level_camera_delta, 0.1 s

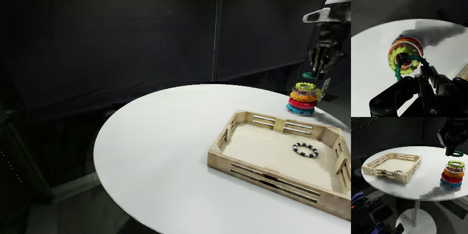R 500 190 597, 2 100 -1, 0 -1 -100, 12. Camera 350, -3 48 88, 100 5 0

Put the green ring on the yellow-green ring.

R501518517500500502488
